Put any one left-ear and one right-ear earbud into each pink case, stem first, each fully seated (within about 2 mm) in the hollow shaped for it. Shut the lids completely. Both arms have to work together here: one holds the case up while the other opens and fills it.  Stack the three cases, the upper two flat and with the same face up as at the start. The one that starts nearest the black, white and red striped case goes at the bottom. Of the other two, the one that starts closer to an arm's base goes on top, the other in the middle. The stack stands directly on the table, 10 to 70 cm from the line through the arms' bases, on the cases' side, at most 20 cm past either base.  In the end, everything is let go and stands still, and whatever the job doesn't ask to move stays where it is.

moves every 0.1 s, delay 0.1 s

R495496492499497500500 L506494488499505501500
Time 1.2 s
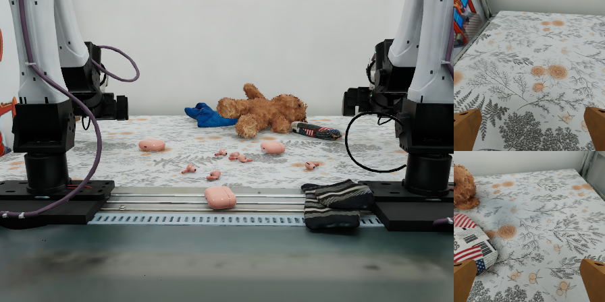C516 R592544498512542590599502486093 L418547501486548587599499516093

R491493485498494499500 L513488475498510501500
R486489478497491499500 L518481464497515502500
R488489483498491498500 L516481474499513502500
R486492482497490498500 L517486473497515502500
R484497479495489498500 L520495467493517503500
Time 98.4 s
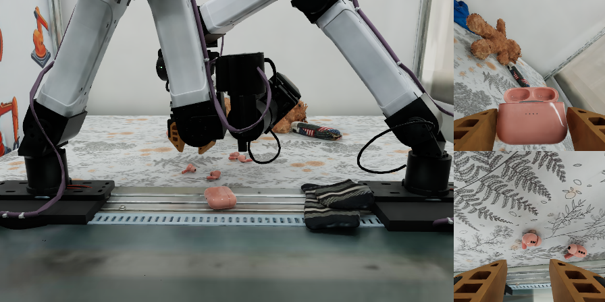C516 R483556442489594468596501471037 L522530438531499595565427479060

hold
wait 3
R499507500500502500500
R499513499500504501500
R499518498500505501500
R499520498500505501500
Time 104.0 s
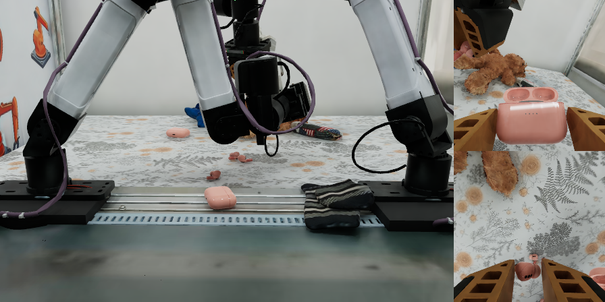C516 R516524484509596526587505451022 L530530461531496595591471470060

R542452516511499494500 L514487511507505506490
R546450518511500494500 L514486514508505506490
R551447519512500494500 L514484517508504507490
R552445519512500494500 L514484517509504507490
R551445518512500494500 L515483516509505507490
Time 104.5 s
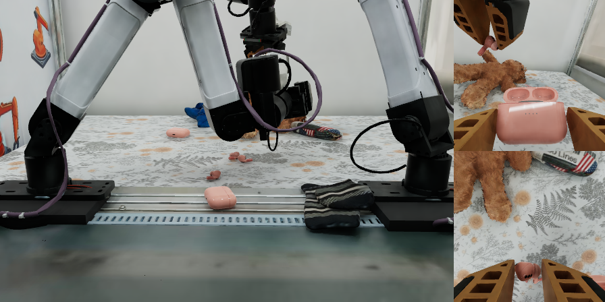C516 R528516491513593533587505450022 L532528467532494594593481467060

R552448518512500493500 L515484516509505507490
R554452518512499493500 L515483516509505507490
R554455517513499493500 L515482515509505507490
R540462510512499494500 L517478522511506509490
R525470503510498495500 L519476527512506510490
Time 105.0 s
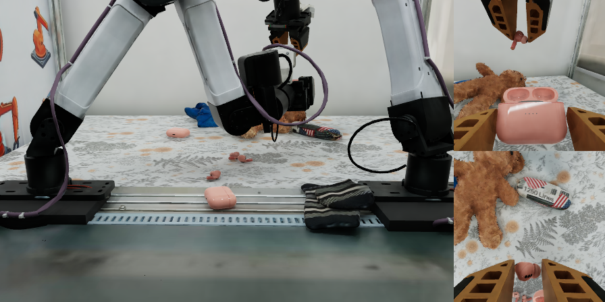C516 R543508498519590540586505449022 L535524474535489593593492464060

R513478499508498496500 L519475529513506511490
R509481499507499497500 L517480521511506510490
R509480499507499498500 L517483515510506509490
R508476499507499498500 L516485512509505508490
R508475499507499498500 L516485511509505507490
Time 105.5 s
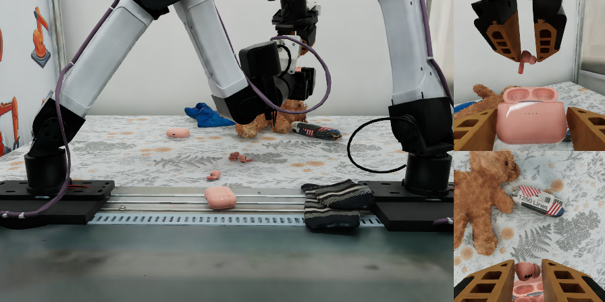C516 R545509498520589541586504449022 L539518485538484591592506462060

R508474499507499498500 L514485510509504506490
R508474499507499498500 L511486510508503505490
R507477499507499499500 L509487508507503504490
R505482499505499500500 L509487506507503503490
R502490500 L509487506507503503490
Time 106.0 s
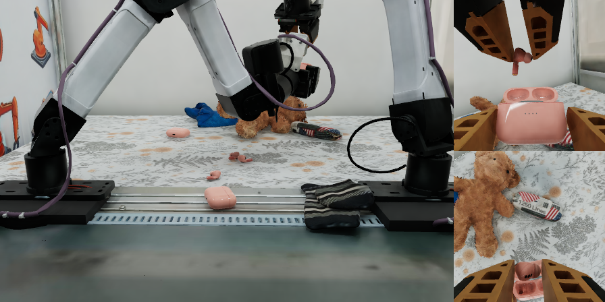C516 R547503497521586546587506450022 L541516489541482589591514461060

R500498502 L509486507507503502490
R499502502 L508487505506503502490
R499502502 L507488503505503501490
R499502502 L506489500504503500490
R499502502 L506490499504503499490
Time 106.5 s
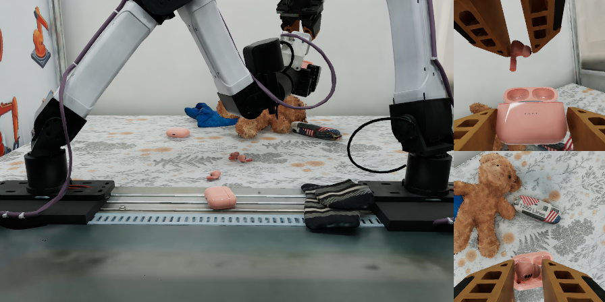C516 R547501497521585548587506451022 L542516491542481589590518461060

R499503502 L505489499504503499490
R499504501 L505489499504502499490
R500505501 L503490500503502498490
R500505501 L502492500502501498490
R499505501 L500495500
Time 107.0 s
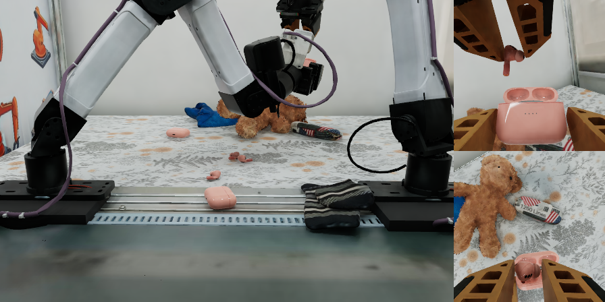C516 R547501498521585548587507451022 L544514491544479587589519459060

R500505501 L499496500
R500504501 L499497500
R500503500 L499497500
L499498500
hold
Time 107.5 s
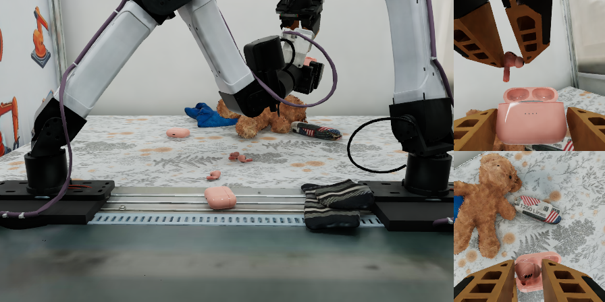C516 R547502498521586547587506451022 L544513491544478587589519459060

hold
hold
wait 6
R501507498494501503500
R501512497488501507500
R499514495489501507500
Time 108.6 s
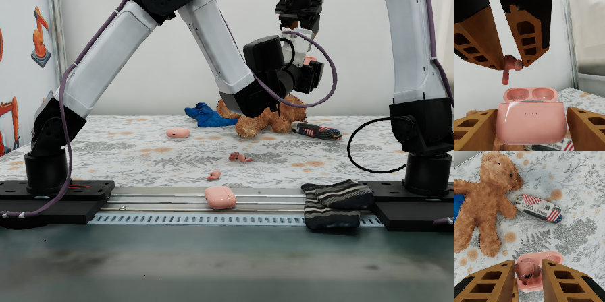C516 R546504498518588545587507451022 L544513491544478587589518459060

R498511492492501505500
R497505488496500502500
R497505486497500501500
R498505487 L499498500
R496502487 L499495499
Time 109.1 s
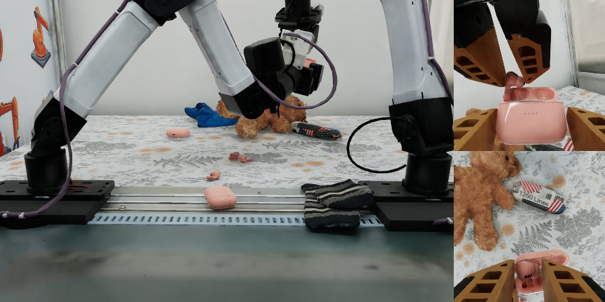C516 R546509497516591538587505450022 L544515491544480587589520459060

R495499487 L498492499
R496497488 L499491499
R496497488 L499491499
R496497488 L499491498
R496497488 L499491499
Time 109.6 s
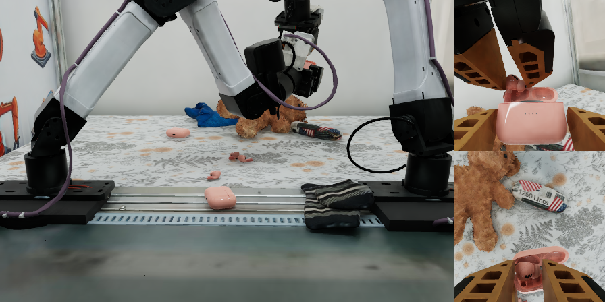C516 R545510497516591539586507450022 L544515491544480588589520460060

R496497488 L499492498
R496497488 L499492499
R497498490 L500493499
R498500491497499501500 L500495499
R499502493496499500500 L501496499
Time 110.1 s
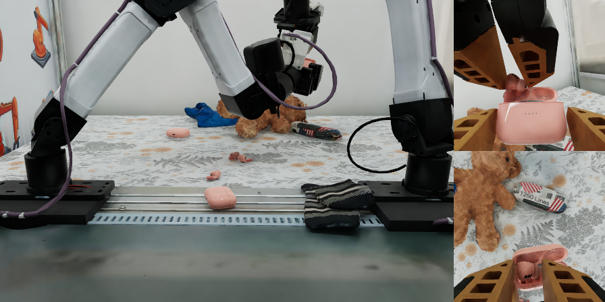C516 R545509495516590541586508449022 L543514491543478588590518460060

R500502495 L501497499
R502499502
R503498504 L502502500
R503498504 L502502500
R502498504 L501502500
R502499504 L501502500
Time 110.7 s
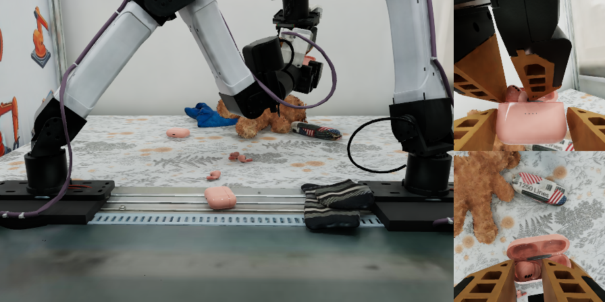C516 R544509493514591538587507450022 L543513491543477587590517460060

R502499504 L501502500
R502500503 L501504500
R502501503 L501504500
R501501503 L501505500
R500501503 L501504500
R500501503 L500504500
